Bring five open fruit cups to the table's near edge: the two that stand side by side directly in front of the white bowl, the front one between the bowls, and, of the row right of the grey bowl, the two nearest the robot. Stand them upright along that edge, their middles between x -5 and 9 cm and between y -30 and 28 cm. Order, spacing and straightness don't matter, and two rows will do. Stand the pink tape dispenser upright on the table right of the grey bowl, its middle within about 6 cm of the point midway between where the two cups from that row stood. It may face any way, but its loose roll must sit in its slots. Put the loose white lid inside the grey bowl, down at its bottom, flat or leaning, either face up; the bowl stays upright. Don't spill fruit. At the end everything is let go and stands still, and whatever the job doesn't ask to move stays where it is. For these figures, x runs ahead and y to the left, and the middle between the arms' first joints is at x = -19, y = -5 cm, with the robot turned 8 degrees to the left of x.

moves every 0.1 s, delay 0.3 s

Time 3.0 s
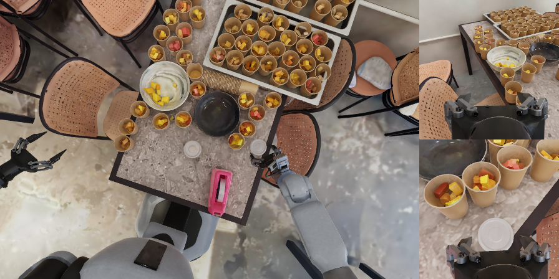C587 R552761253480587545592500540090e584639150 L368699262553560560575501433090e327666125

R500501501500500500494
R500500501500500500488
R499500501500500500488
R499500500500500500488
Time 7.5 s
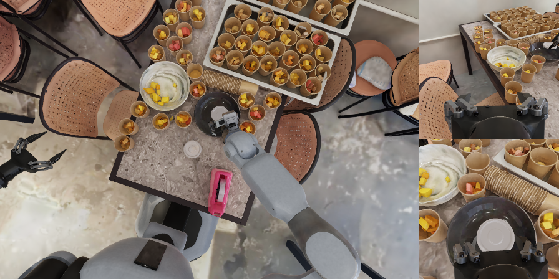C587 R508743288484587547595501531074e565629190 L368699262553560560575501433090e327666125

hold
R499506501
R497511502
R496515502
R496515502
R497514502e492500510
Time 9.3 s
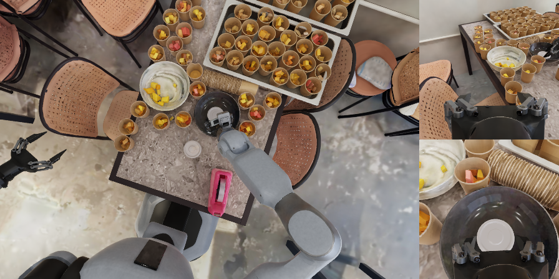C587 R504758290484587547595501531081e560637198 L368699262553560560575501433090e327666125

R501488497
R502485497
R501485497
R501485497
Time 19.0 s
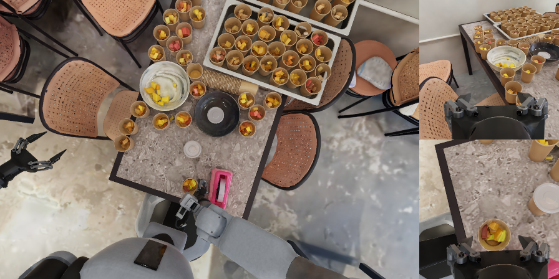C587 R478739212472594519558500581088e560603181 L368699262553560560575501433090e327666125

R503500509501502501500e503502498
R510500533503507503500e510509494
R524499564505513505500e519519489
R542498588506519505500e525526484
R565498599507523505500e528531480
R585498596507525505500e528532476
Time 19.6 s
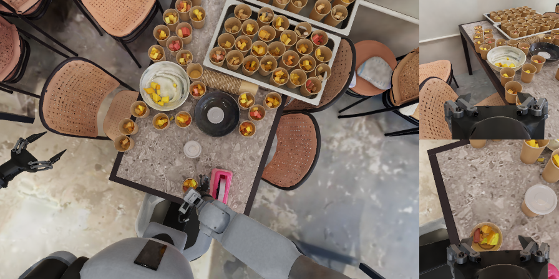C587 R480739220471593523563501578088e562606179 L368699262553560560575501433090e327666125

R602501581506526504500e525531473
R604503561505524503500e521527474
R590504539504519501500e515521479
R559502521502512500500e509513486
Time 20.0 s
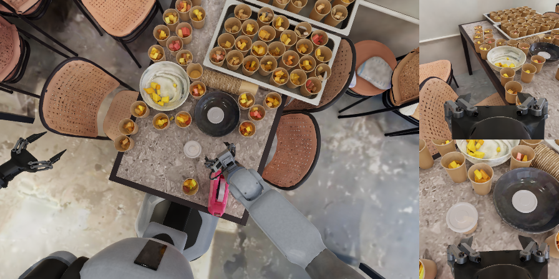C587 R507739256474588539584501555088e573617171 L368699262553560560575501433090e327666125

R525501508500505500500e504506494
R506500503
R501500500
R501500500
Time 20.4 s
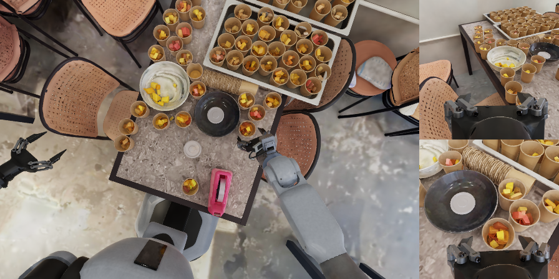C587 R537740270482586548594500535088e578625164 L368699262553560560575501433090e327666125

hold
R499505503
R498510506
R498512507
R498511507
R498511507
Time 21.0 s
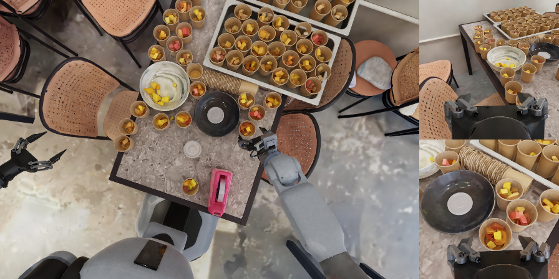C587 R538741271482586548594500535088e578626165 L368699262553560560575501433090e327666125

R499507504e495496510
R499506504501500500494e495495510
R500506504500500500494
R499507503500500500490
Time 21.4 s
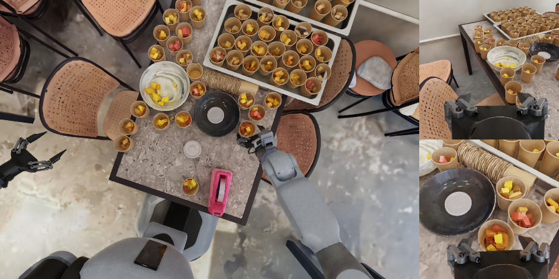C587 R537746273482586548594500535088e577628169 L368699262553560560575501433090e327666125

R500505503500500500488
R499504502500500500488
R500501502500500500488
R499500501500500500488
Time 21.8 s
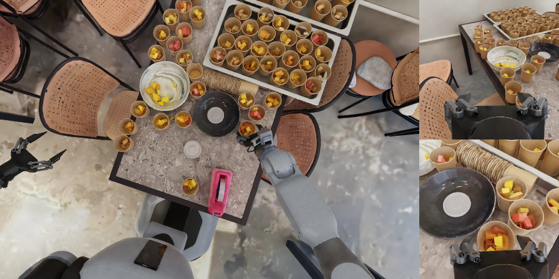C587 R536748275482586548594501535080e576627172 L368699262553560560575501433090e327666125

R499497501500500500488
R499496501500500500488
R501491499500500500494
R502487497500500500494
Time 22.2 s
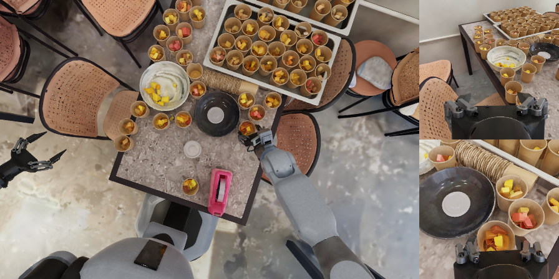C587 R537749275482586548594501534069e576627173 L368699262553560560575501433090e327666125

R504485496501500500494
R504486495500500500504
R502492496e498489497
R500496500e497491502
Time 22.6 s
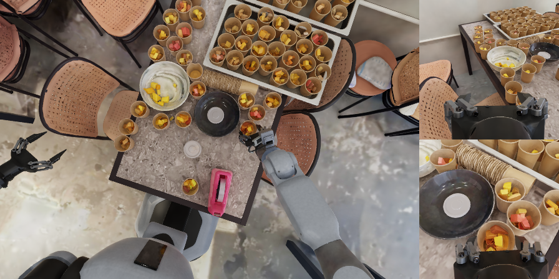C587 R537745274482586548594500534068e576626171 L368699262553560560575501433090e327666125

hold
hold
hold
hold
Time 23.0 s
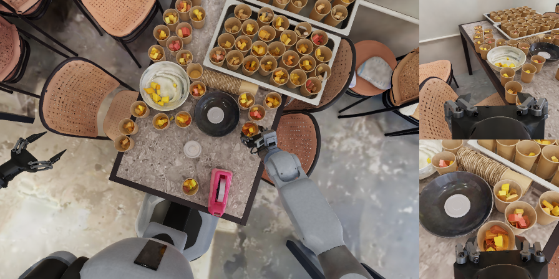C587 R538742273482586548594501534068e576623169 L368699262553560560575501433090e327666125

R500499499501499500500e500499498
R503498495502496499500e501496494
R506496489503493497500e502493489
R508494482504490496500e503489483
R505494474504486496500e503487478
R503496465503483496500e503486474
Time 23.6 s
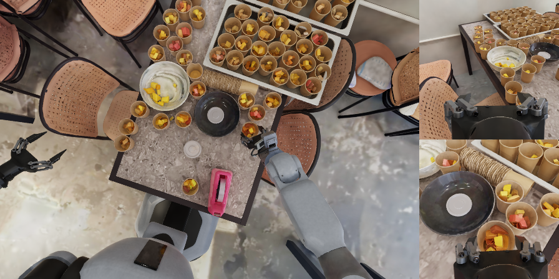C587 R539741272481585549592498538068e576621167 L368699262553560560575501433090e327666125

R499497456502481497500e503486471
R495499446501479498500e502487468
R490502437499476498500e502489466
R485505430498475499500e502492466
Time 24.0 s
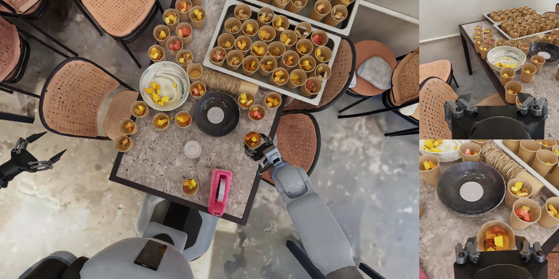C587 R540739261475584549581490558068e577616159 L368699262553560560575501433090e327666125

R482506426497475500500e501495466
R480508422495475501500e501497468
R479507424495476502500e501499470
R481506428495478502500e500501473
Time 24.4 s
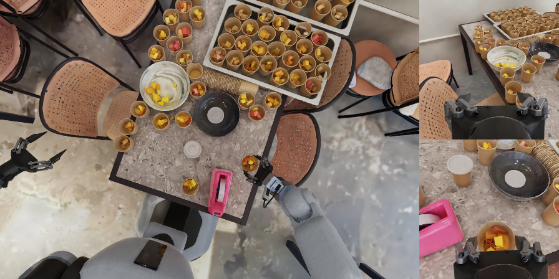C587 R535740234461585536554489583068e577612146 L368699262553560560575501433090e327666125

R484505436495480502500e500502476
R487504448496483502500e500503481
R490503462497488501500e500503486
R493501477498493501500e500501491
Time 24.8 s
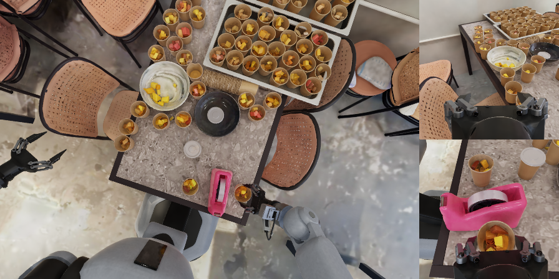C587 R528743203451586514522497597068e577612134 L368699262553560560575501433090e327666125

R496500491e500500495
hold
hold
hold
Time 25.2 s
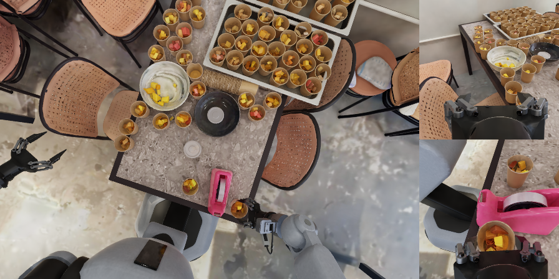C587 R524744190448586503507501600068e578613130 L368699262553560560575501433090e327666125

hold
R499504498
R498509496
R497510495
R498508497
R499507500
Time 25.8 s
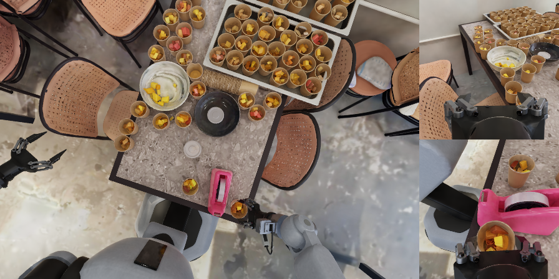C587 R524745189448586503506501600068e578613129 L368699262553560560575501433090e327666125

R500504501501501499521
R501502501501501499521
R500500500500500500516
R501499500500500500505
